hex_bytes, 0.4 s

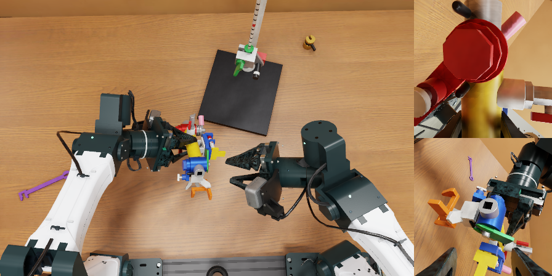R 55 681 161, -92 38 11, -21 -72 66, 45. L -35 741 235, 87 48 14, 32 -75 58, 28. Camera 928, 0 95 32, 100 0 0

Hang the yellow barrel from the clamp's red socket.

80C80A7F57FB80E7E986181E76F8818BA7BE6F0FFF
